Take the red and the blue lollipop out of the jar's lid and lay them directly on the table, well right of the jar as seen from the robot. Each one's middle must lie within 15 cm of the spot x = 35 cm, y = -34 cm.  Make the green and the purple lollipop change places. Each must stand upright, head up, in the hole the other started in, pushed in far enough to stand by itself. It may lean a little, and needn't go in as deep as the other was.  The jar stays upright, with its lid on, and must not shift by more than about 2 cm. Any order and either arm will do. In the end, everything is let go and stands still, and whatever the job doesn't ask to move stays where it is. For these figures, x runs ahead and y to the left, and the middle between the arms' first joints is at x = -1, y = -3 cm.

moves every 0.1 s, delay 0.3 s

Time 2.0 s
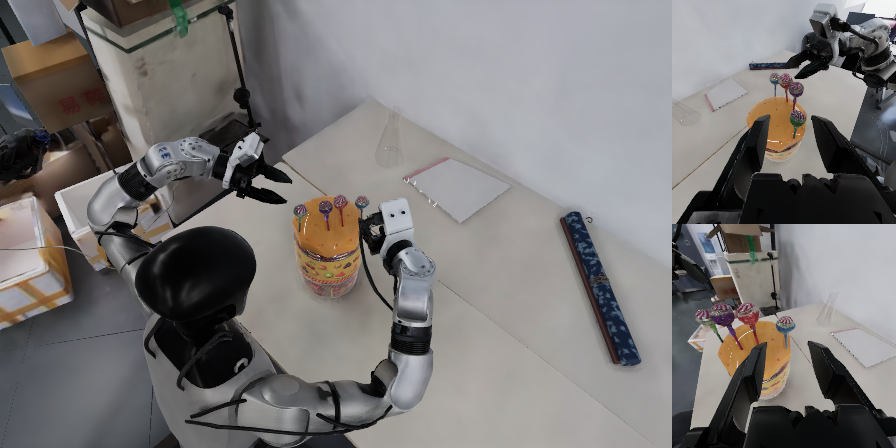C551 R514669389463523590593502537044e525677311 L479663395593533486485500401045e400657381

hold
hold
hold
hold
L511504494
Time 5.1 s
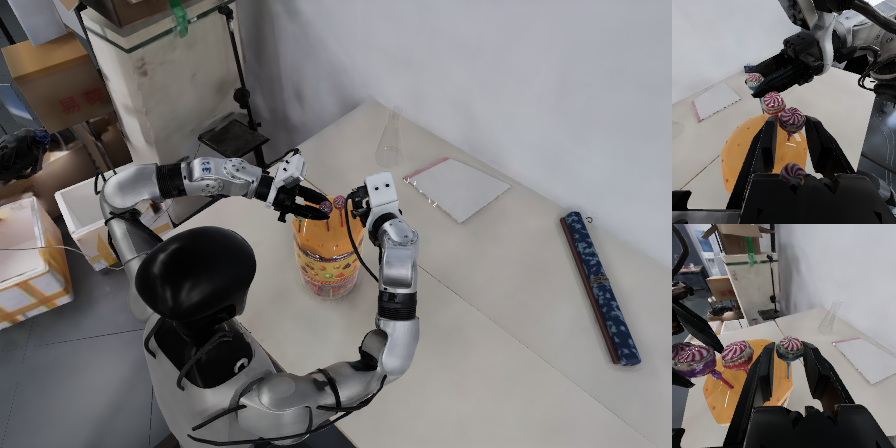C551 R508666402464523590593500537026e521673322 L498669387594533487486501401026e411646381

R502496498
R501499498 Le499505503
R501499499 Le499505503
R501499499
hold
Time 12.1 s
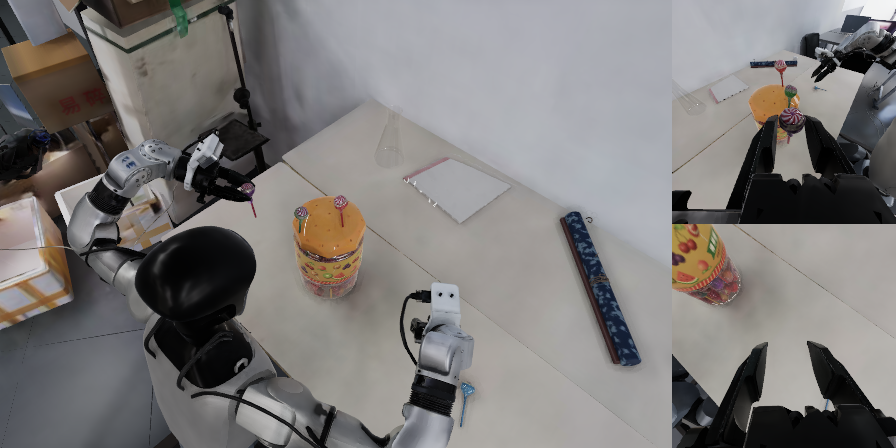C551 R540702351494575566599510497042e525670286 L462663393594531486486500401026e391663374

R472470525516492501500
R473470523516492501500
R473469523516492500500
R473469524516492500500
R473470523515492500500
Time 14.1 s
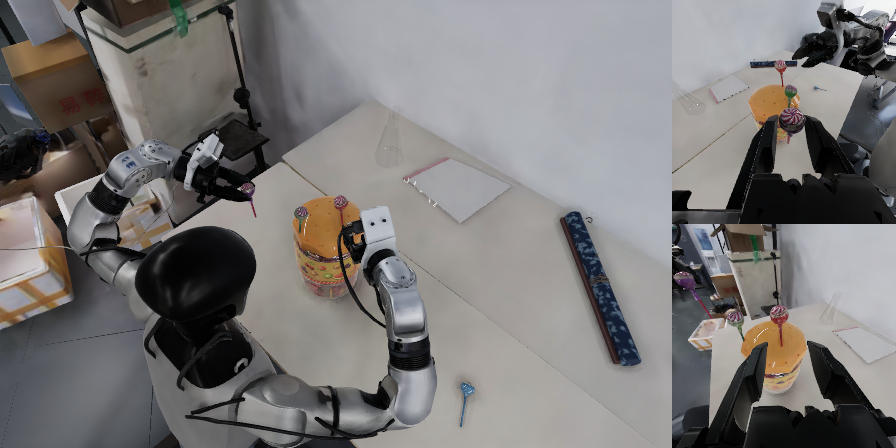C551 R506666382465524591593501536042e526675305 L462663393594531486486500401026e391663374

R496494502
R496496501
R498496501
R497496501
R497496501
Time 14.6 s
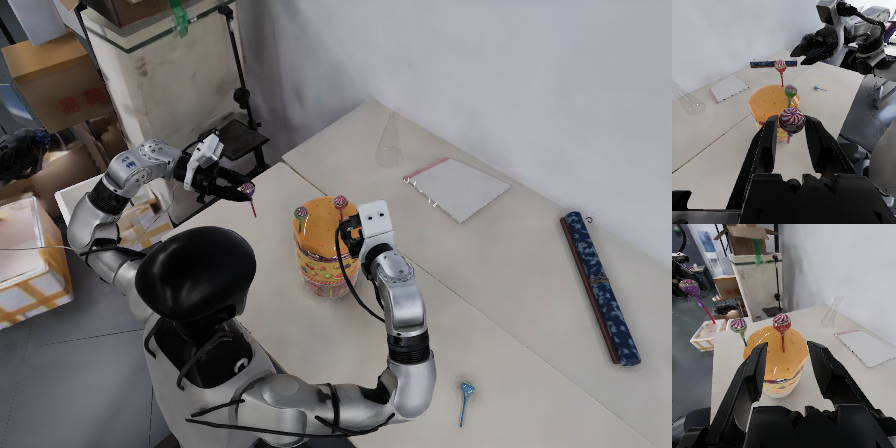C551 R505664384464523590593501537042e526674307 L462663393594531486486500401026e391663374

R497496500
R499496500
R499497500
R499498500
hold
hold
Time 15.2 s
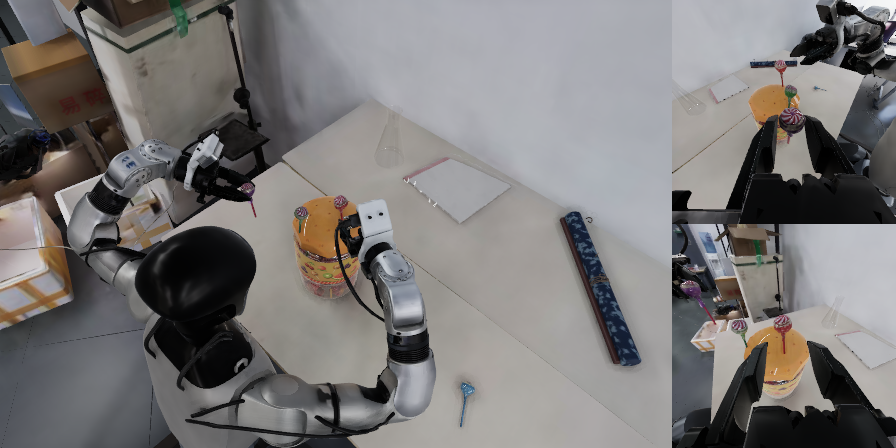C551 R504664384464523590593501537042e526674308 L462663393594531486486500401026e391663374

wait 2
R495503509
R491505519
R491507524
R495508523
R496508520
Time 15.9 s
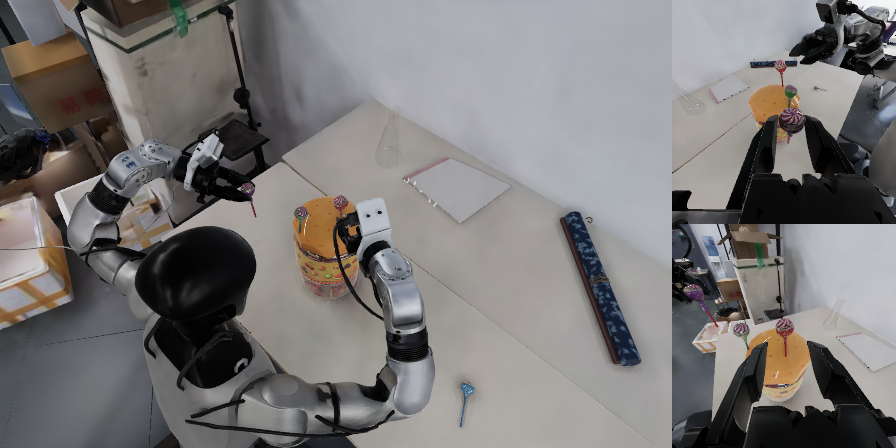C551 R502663385462521590592502539042e525674309 L462663393594531486486500401026e391663374

R496507519
R499505513
R501504508
R502502503500502499460
R501501502500501499460
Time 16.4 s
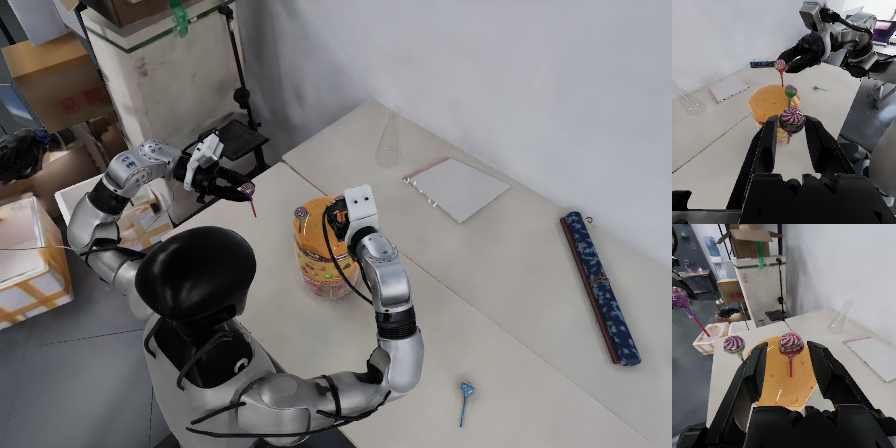C551 R498665394462522590592502539042e523675316 L462663393594531486486500401026e391663374

R500500501500500499473
R500500500500500499475
R501500501500501499475
R501500500500501499475
R500497500
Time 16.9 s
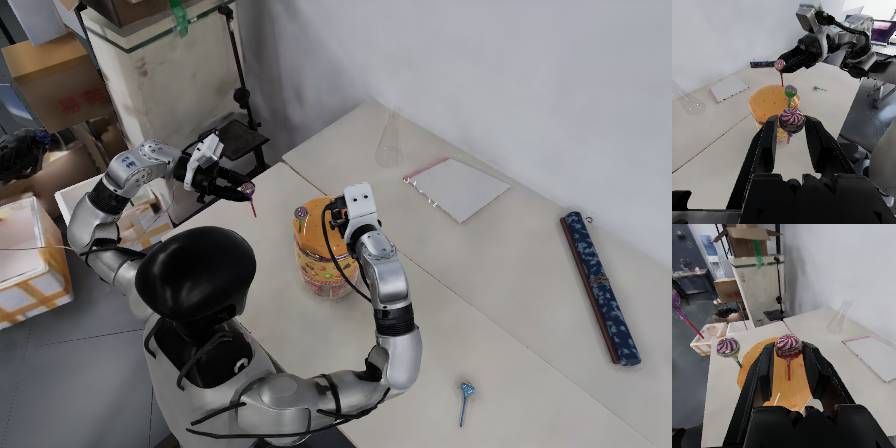C551 R498666396463522590593502538026e523675318 L462663393594531486486500401026e391663374

R500494501
R500489501
R500483501
R500478501
R499475500
R500489499
R500498499
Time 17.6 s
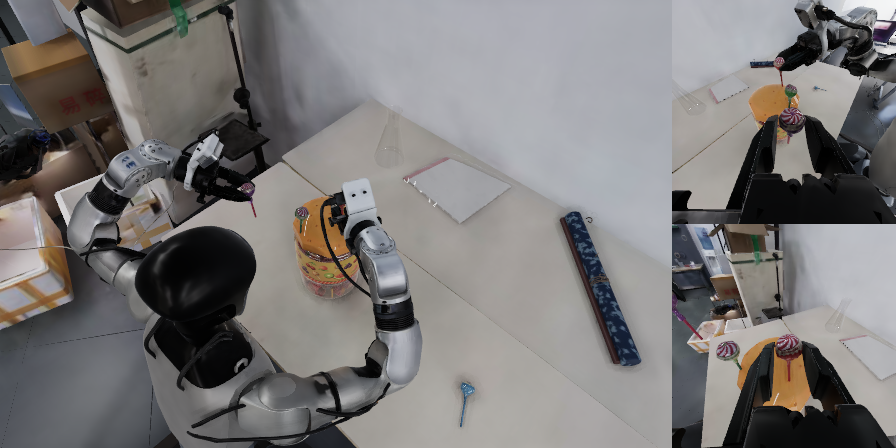C551 R499663396464524590593500537026e522672319 L462663393594531486486500401026e391663374

hold
hold
hold
hold
R510504489495502501490
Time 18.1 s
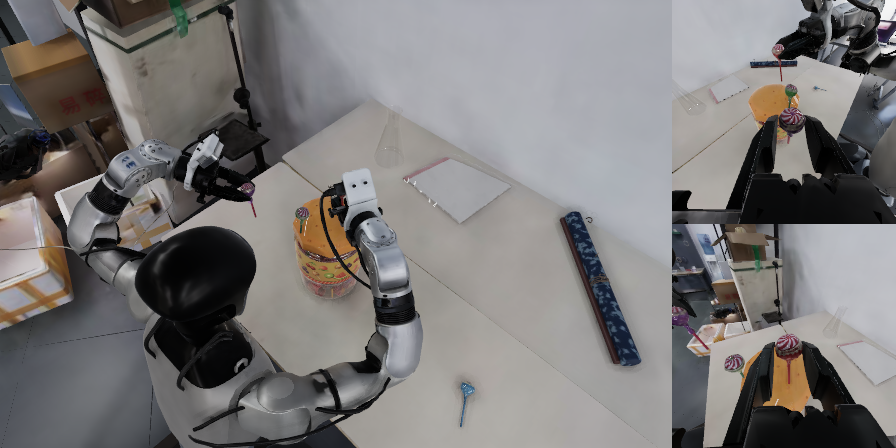C551 R499659396464522591593500536026e522669320 L462663393594531486486500401026e391663374

R520508479491504500490
R519508479491504500490
R519510478491505500490
R521512475489505500490
R528513471488507500490
R519512479490504501490
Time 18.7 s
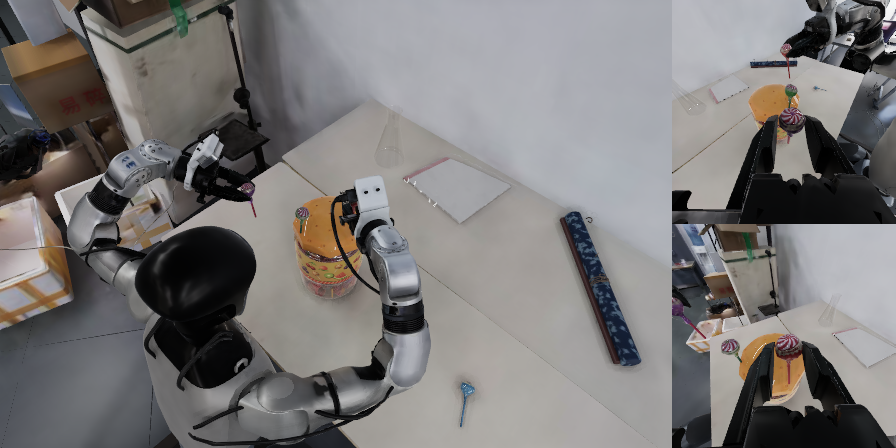C551 R504661391469530590595503532026e524667315 L462663393594531486486500401026e391663374

R518513480490504501490
R522517477489506501490e503489476
R528521473487508500490e503487471
R517516482490505501490
R514519484490504501490
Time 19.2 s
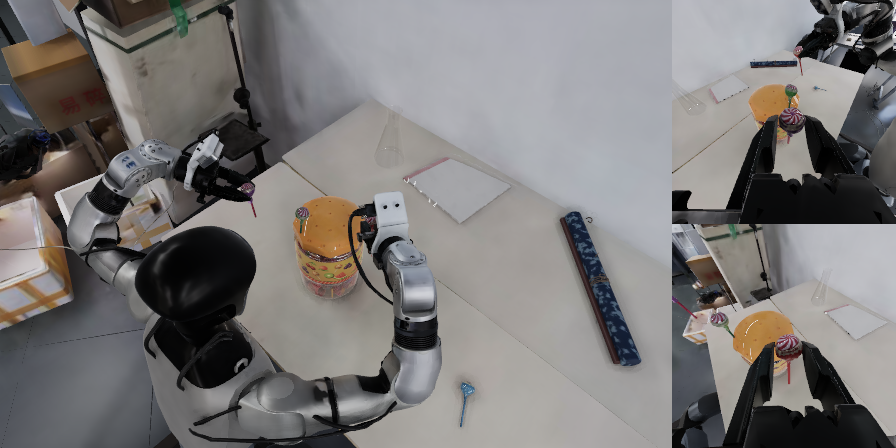C551 R514665380476543587597507523026e526664308 L462663393594531486486500401026e391663374

R518524481489505501490
R525530476487508501490
R518523483490506500490
R516524484490506500490e498494487
R518529482488506500490e498495486
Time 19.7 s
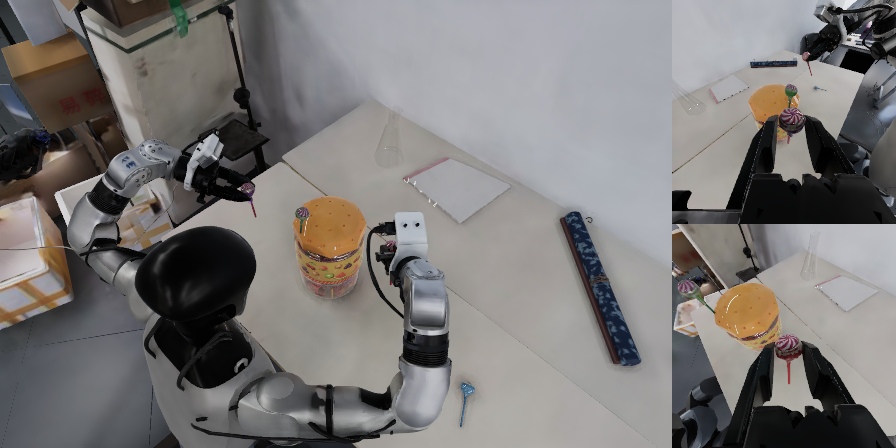C551 R523673371483556581599510513026e527661300 L462663393594531486486500401026e391663374

R520534480487507501490
R513526487491505501490
R517526485491507499490
R519529482489507499490
R523534479487508499490
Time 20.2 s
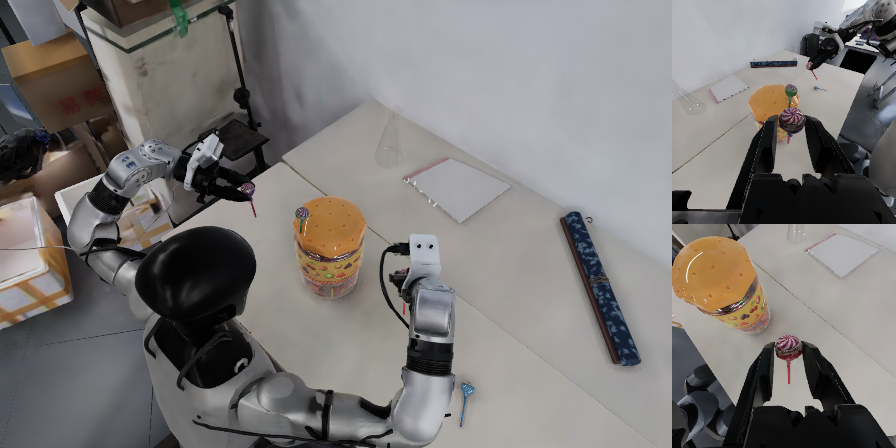C551 R530684364489569572599512504026e526660295 L462663393594531486486500401026e391663374

R517526484490506500490
R518527483490507500490
R520530480489508500490e499500495
R523535477487509499490e500501496
R518526483491507499490
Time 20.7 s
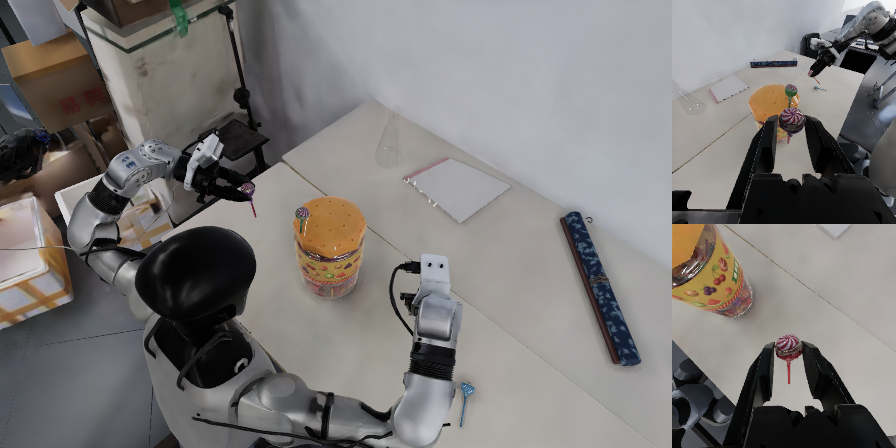C551 R536695358495579561599511494026e526661293 L462663393594531486486500401026e391663374

R517526484491506500490
R519530481489507500490
R522535477487508500490
R516526482490506499490
R517527482490507499490
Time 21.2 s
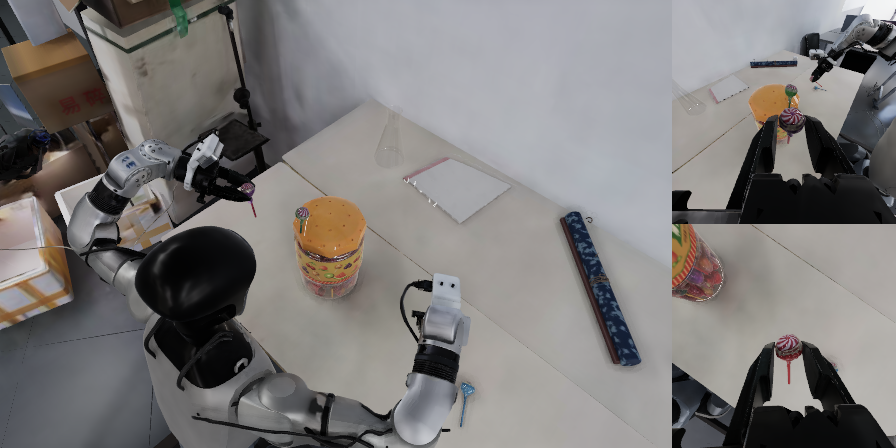C551 R543707350501587549598509483026e526662293 L462663393594531486486500401026e391663374

R518531481488507499490
R520534479487508499490
R518533481490507499490
R515532484493505499490
R510532490496503499490
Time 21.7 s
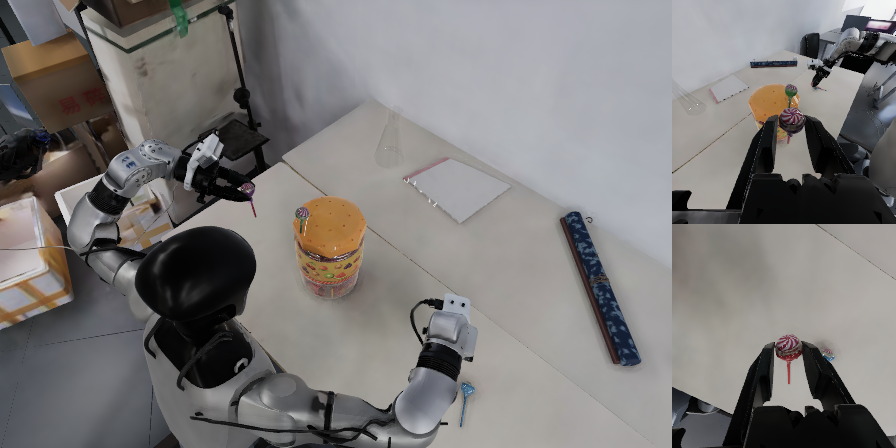C551 R550719344504594534596505474026e527666297 L462663393594531486486500401026e391663374

R507532495
R505523497
R505512496
R504507494498500499518
R503505494498500499518
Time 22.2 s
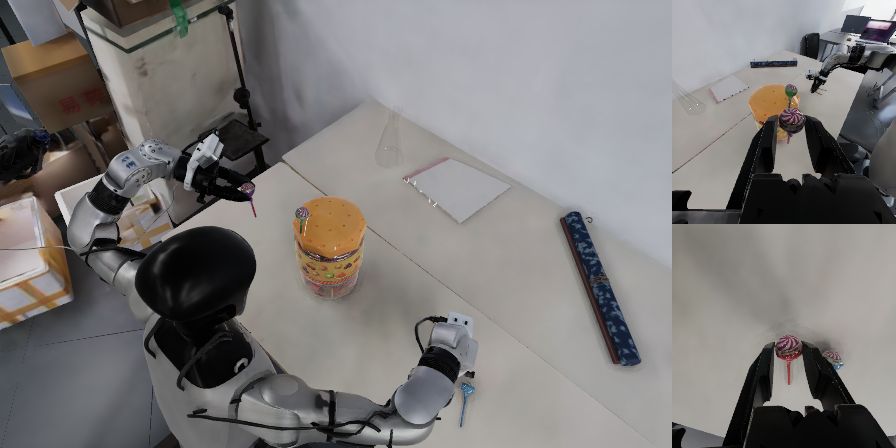C551 R553733341505596528595504469026e527671300 L462663393594531486486500401026e391663374

R503505494498500499514
R502504495
R502503494
R501502495
R501501497
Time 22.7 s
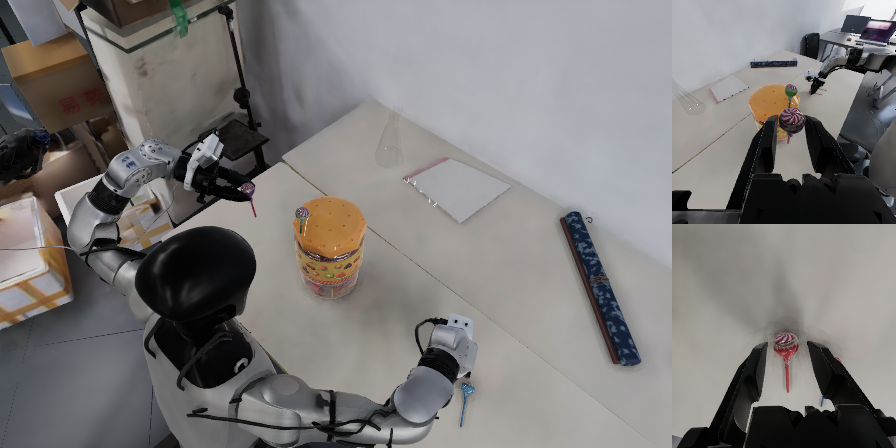C551 R554734341507596528595503469043e527673300 L462663393594531486486500401026e391663374

R500484498
R499467499
R485460507505496501500
R471465514511491503500
R462471519515487504500
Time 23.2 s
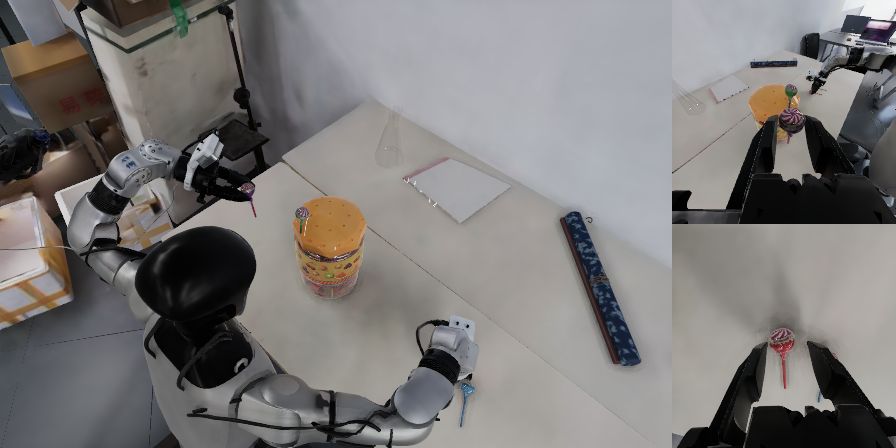C551 R555732340508596527595501468043e527672299 L462663393594531486486500401026e391663374

R460475521516486504500
R467480520514489503500
R468479521515489503500
R467477521516489503500
R471478518514490502500
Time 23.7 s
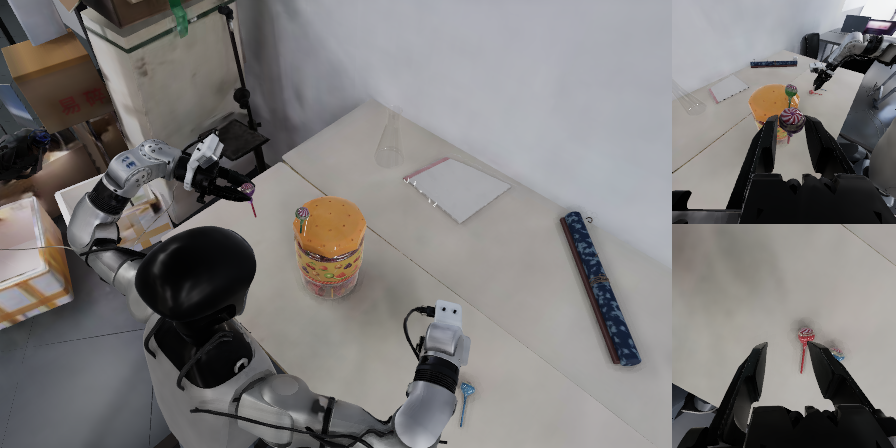C551 R544719343501591541598507481043e526666291 L462663393594531486486500401026e391663374

R469477520514489502500
R467476520515488502500
R470479517514490503500
R470478517514490503500
R468476518515489503500
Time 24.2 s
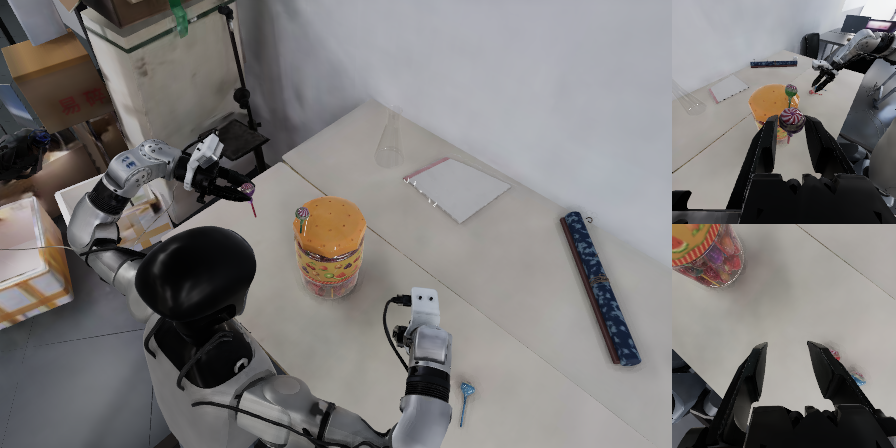C551 R532711350491582556599512498043e525665286 L462663393594531486486500401026e391663374

R471478515514490502500
R470478515514490502500
R467476517515490502500
R471478515513491503500
R470478515514490503500e502510503
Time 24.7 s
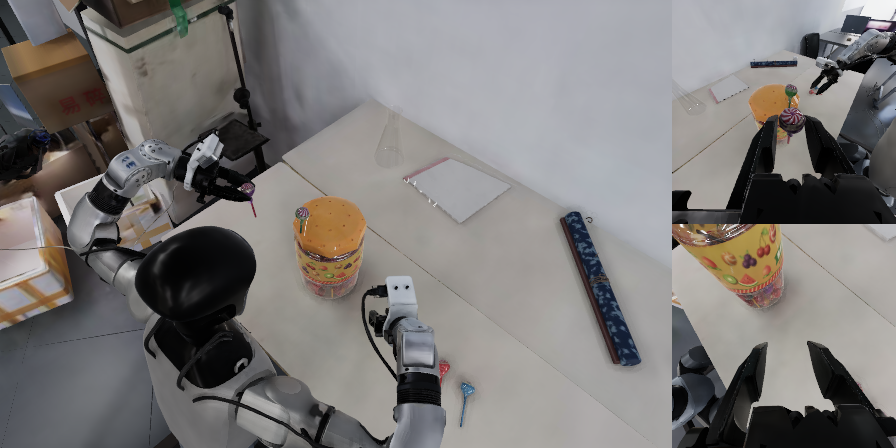C551 R519704356479570569598514516043e524665283 L462663393594531486486500401026e391663374

R467477516515489503500e503513506
R471478515514490502500
R472474516515489501500
R468473518517487502500
R465468521518486503500
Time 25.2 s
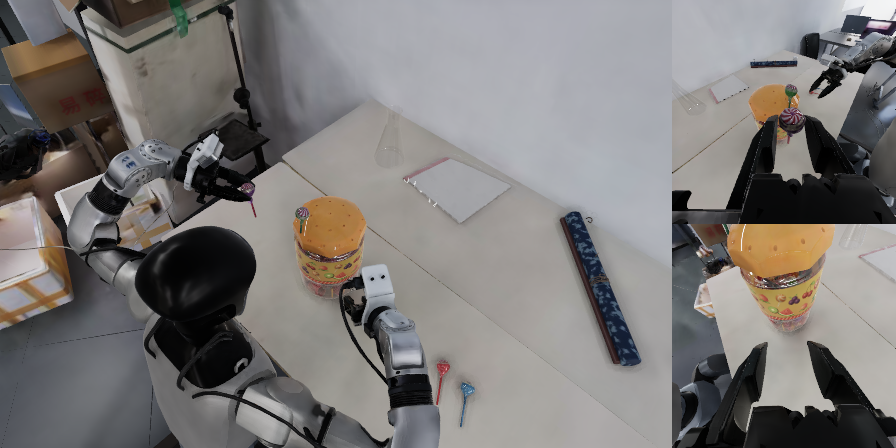C551 R506696362465555576594514532043e525668284 L462663393594531486486500401026e391663374

R467465522518487503500
R472457526515489502500
R476451531513492502500
R484455529508494502500
R490464524505495503500
